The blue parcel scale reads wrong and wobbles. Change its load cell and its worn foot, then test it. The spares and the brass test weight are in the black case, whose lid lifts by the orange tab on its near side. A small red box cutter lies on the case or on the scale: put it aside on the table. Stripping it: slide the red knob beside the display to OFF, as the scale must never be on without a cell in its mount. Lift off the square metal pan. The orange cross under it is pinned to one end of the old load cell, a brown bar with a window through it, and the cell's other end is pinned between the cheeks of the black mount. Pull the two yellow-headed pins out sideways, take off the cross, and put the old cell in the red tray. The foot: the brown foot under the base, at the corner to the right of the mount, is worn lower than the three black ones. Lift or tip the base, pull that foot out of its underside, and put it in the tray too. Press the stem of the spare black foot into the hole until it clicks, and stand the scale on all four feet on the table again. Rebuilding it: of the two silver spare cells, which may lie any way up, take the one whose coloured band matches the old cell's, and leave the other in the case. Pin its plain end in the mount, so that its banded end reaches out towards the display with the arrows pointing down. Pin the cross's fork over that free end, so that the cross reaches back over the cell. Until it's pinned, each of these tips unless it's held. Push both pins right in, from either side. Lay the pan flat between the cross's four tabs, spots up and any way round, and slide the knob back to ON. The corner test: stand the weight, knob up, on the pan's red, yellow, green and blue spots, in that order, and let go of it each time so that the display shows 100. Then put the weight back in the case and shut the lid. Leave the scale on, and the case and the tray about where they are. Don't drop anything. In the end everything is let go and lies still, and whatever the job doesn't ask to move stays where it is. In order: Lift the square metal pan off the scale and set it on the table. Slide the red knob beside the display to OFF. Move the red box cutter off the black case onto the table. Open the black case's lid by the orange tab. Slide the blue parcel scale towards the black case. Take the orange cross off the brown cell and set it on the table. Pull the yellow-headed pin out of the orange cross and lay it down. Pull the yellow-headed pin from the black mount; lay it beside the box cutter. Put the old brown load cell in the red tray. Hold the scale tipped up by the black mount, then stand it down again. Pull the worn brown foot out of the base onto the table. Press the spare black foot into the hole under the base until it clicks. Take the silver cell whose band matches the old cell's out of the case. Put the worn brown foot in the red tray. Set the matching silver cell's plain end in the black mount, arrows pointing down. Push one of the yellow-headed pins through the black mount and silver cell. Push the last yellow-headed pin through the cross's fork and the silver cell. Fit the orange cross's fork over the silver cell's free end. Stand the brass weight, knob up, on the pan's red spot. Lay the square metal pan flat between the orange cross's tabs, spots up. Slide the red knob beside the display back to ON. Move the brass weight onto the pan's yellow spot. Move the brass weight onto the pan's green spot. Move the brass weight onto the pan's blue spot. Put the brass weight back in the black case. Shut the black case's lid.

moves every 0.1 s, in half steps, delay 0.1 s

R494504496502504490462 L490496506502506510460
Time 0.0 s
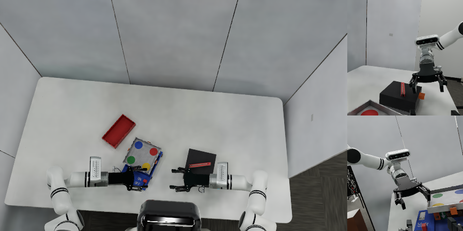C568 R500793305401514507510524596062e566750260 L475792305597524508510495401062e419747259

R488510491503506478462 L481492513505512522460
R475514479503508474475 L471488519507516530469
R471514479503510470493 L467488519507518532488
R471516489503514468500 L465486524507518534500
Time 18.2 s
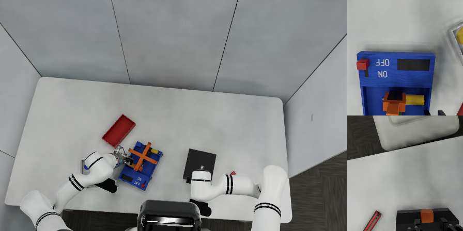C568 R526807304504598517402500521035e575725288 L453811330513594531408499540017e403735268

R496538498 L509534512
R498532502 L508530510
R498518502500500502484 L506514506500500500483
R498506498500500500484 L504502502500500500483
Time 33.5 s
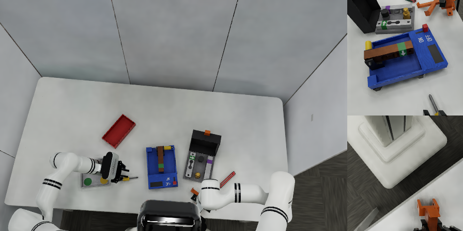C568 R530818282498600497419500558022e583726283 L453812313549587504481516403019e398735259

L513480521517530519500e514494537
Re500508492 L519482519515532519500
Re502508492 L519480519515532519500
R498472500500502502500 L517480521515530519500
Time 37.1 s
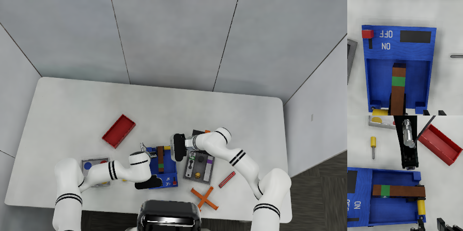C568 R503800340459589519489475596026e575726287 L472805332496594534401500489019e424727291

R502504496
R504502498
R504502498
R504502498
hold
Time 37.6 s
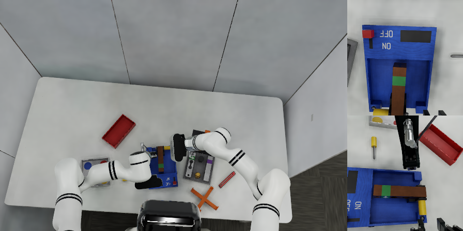C568 R503801340459589518489475596026e574727287 L472804332497594534401500489019e425727291

hold
hold
R484520501500502502500 L500526502
R468538503 L500550502
R464542502 L500554500
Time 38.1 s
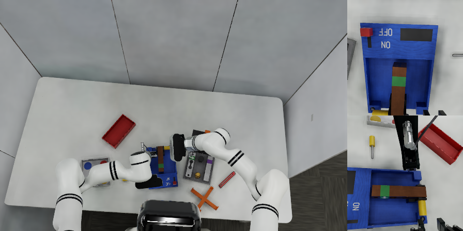C568 R502804340459589519490476596026e572728287 L472808333496594534401500489019e425728290

R464534504 L502548502
R472528505 L502540506
R476526503 L502534506
R486514503500500500485 L502518502500500500481
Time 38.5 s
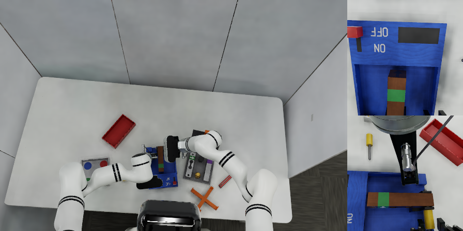C568 R497811341459589518491476597026e566730287 L472817334496594534401500489019e426731288

R492502500500498500485 L502506498500500500481
R496496502500498500490 L502502498500500500492
hold
hold
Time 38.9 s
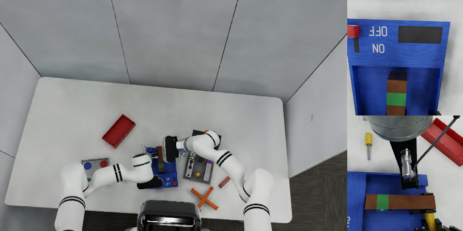C568 R496812341459589518490476597015e564730287 L472818334496594534401500489004e427731288

hold
R508498502500500500506
R516498503
R526500503
R532500505
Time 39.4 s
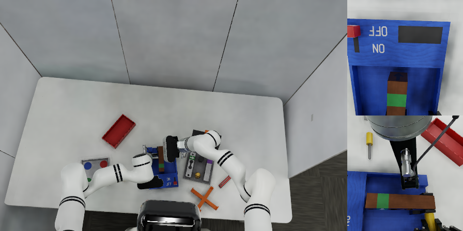C568 R497812341459589518489476597015e565730287 L473818334497594534401500489004e427731288

R536500506 L494500500
R534502506 L492500500
R532502507 L492500500
R518502503 L496500500
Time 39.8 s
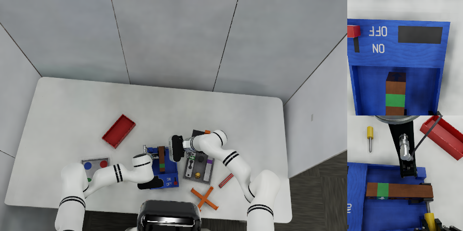C568 R502812342459589518489476597015e569730286 L473818334497594534401500489004e427731288

R514500503
R514500501 Le496490508
R518500503 Le496490508
R518502503
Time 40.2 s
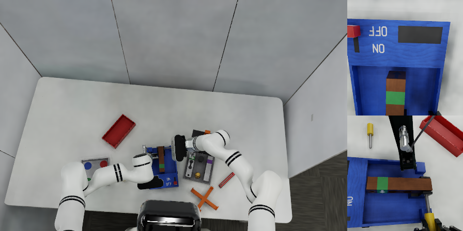C568 R504812342459589518490476597015e570730286 L473818334496594534401500489004e427731288

R516502503
R512502501
R510502502
R506500500
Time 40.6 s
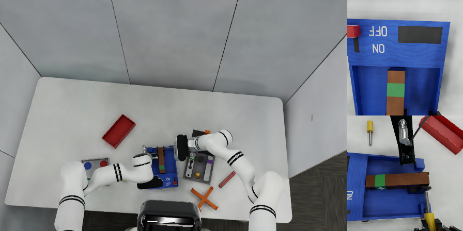C568 R506812343459589518489476596015e571730285 L473818334496594534401500489004e427730289

R504500500
R504502500
R504502502
R504500502
hold
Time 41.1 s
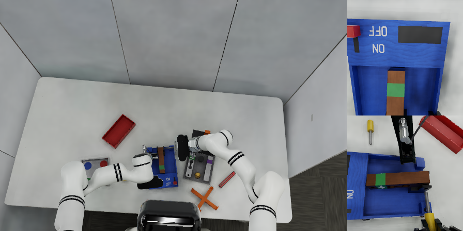C568 R507812342459589518490476597015e572730285 L473818334496594534401500489004e427730289

hold
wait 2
R503484474 L500500500500502500515
R508468450 L500500500500502500515
R516482461 L500500500500500500512
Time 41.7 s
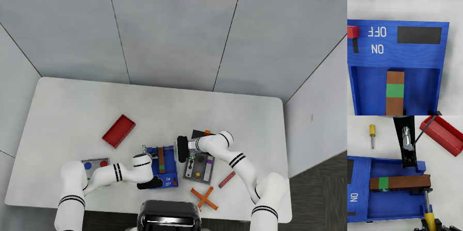C568 R506809339458589518490476597015e574730284 L472818334496594534401500489010e427730289

R528486465
R532480449498502498500
R539480442
R552490450496504496500
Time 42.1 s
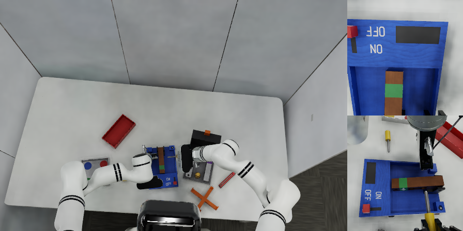C568 R510804329458589517490477597015e583731278 L472819334496594534401499489018e427730289

R562500455494506494500
R566504457492506494500
R539502476496504498500
R539502476496504498500e521504471 L504484494
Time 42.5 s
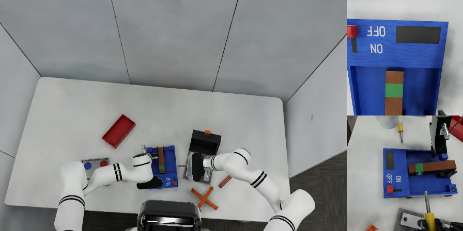C568 R521803320461591515493481598015e592730272 L472819334496594534401499489018e427730289

R551500466494504496500e526502463 L505468488
R564506455492506494500 L503462488
R539502474496504498500 L498476496
R541502474496504498500 L510474490504500502500
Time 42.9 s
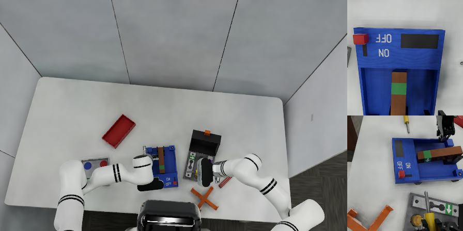C568 R530803314463592513495484599015e597730265 L474813331496594534401500489018e427729290

R550500464494504496500 L519462479508500502500
R564504455492506494500 L533456473508502500500
R539502474496504498500 L517474483
R541504474496504498500 L525484487506502502518
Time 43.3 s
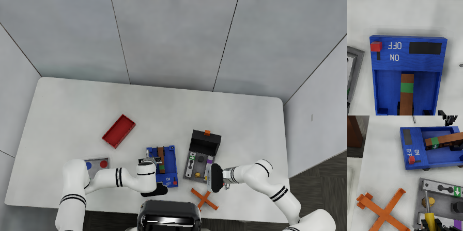C568 R540803307466593510498488599015e603728258 L478806327496592538401500489018e429729290

R549502466494504496500 L535482482510500504518
R564504457492506494500 L551478472510504502511e550496508
R539502474496504498500 L531486483506504500500e530488511
R539510472494504498500 L524490489504502500500
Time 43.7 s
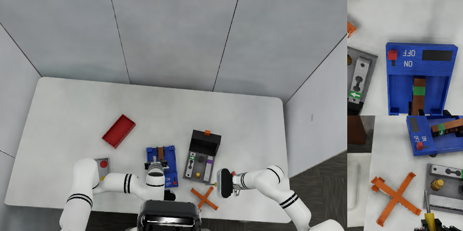C568 R549804301468594508501492600015e607725251 L484803323495590543401500489035e436729291

R544514464494504498500 L522490489506500502500
R550518464494506496500e508498460 L525490487506502502500
R543528468496504496500e502506462 L514496493
R539540466494504498500 Le509480516
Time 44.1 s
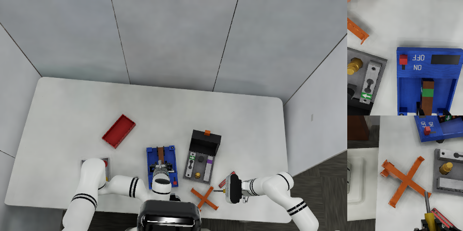C568 R558807294469595506503495600015e609724244 L489801321495589546401500490035e441728291

R533550467494504498500 Le505476518
R529554471496504498500 L498496506
R523552473 L498498504
R521548475496504500500
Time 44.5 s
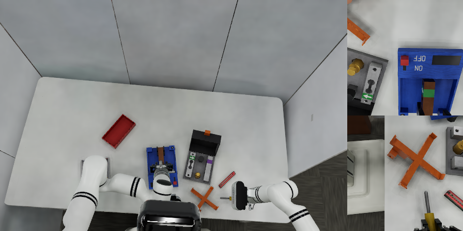C568 R565817288471596503505498600015e609726238 L489801321495588547400500490035e442726293

R509534486
R502522494 Le503482512
R498512498500500500514 Le503482512
R498506498500500500511 L500498504
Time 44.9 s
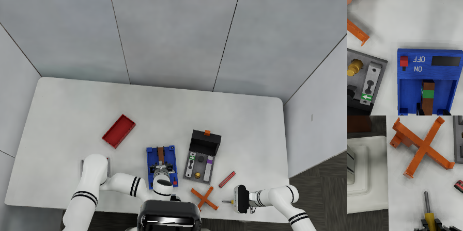C568 R568823286471596502506499600017e608727236 L489801321495588546401500490035e442725294

R498502500500500500506
hold
hold
hold
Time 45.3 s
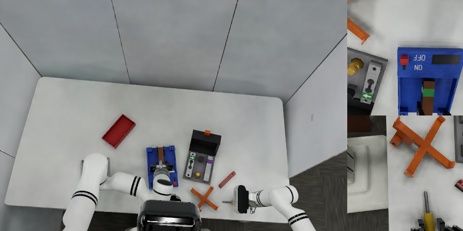C568 R568823286472596502506499600025e608727236 L489801321495588547400500490035e442724294

R504484498
R508470498
R514468499
R512476497
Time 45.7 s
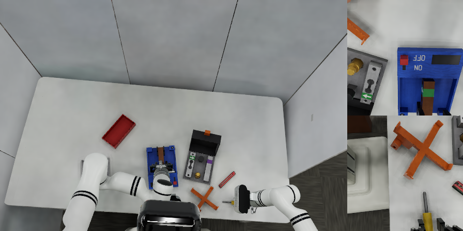C568 R568819286471596502506499600025e609726236 L489801321495588547401500490035e443724295

R510480498 Le502486510
R508484498 Le504482510
R508486498e502498494 L500498504
R506488498
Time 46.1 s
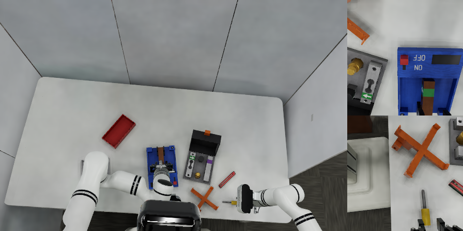C568 R570815286472596502506499600025e610723235 L489801321495588547400500490035e443722296

R502490498
R502488500
R506488500
R504492500 Le504484510
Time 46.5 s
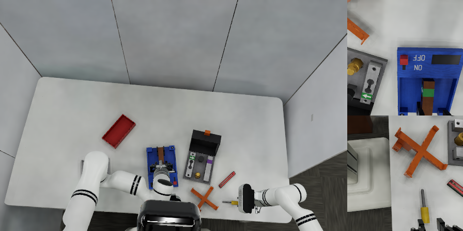C568 R570813286471596502506500600025e610723235 L489801321495588547400500490035e443722296

R502496498 Le504486508
hold
hold
hold
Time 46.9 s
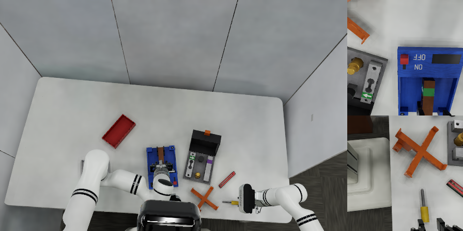C568 R570813285471596502506500600025e611722235 L489801321495588547400500490035e443720297

hold
hold
hold
hold
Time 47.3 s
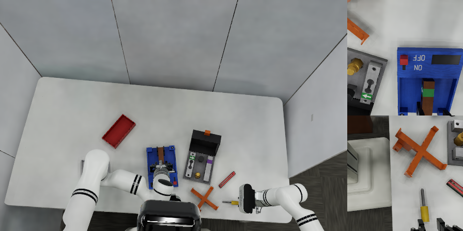C568 R571813285472596502506500600025e611722235 L489801321495588547401500490035e443721297

L500524504
L498548508
L500552506
L502544506
L502536508
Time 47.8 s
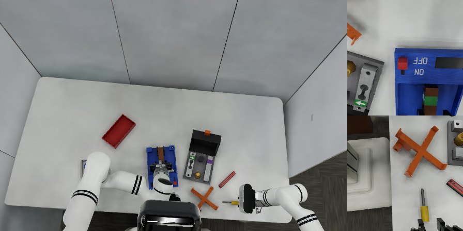C568 R571812285472596502506500600025e611722235 L488809324495588547401499490035e443723295

L502532508
L504518502500500500475
L504506498500500500475
L504502496500502500485
